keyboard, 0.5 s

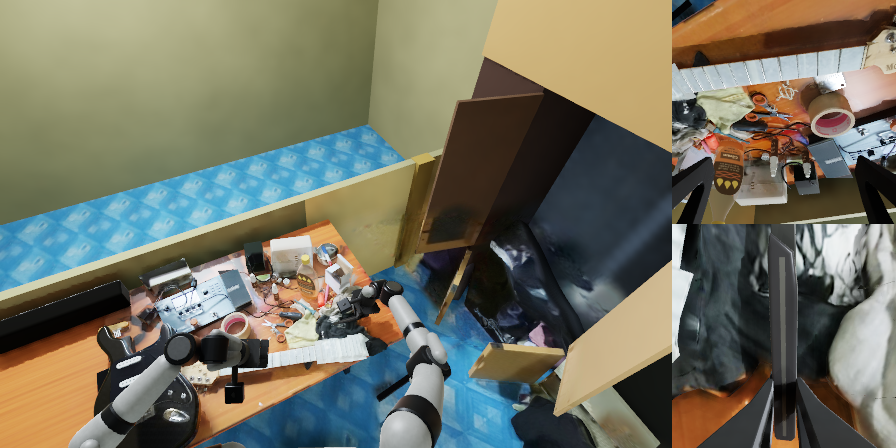R 91 1147 611, -25 96 -13, -42 1 91, 13. L -231 920 372, -1 95 31, -100 -1 -3, 89. Camera 1179, 1 73 68, 100 -1 0

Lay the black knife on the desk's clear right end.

R> d39 r20 s5 e17 l6 x13
